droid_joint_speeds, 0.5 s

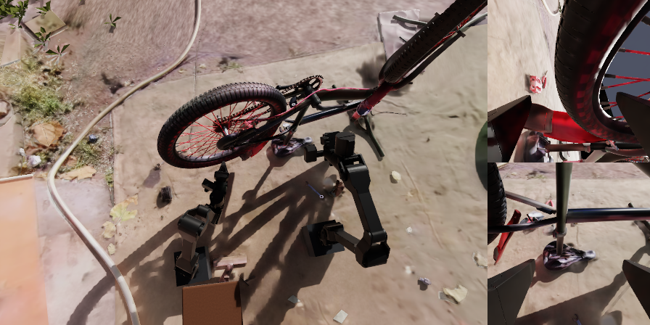R joints 0 70 73 -44 0 -1, 353 -312 387, 76 0 -65, 0 -100 1, 86. L joints -36 120 32 85 -20 -85, 398 92 194, 96 -28 -6, 3 -11 99, 85. Camera 20 64 1237, 34 -6 -94, -19 -98 0

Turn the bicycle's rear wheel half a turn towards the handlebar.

[0.00, 0.00, 0.00, 0.00, 0.00, 0.00, 0.00, 0.00, 0.08, 0.14, -0.02, -0.06, -0.01, 0.00]
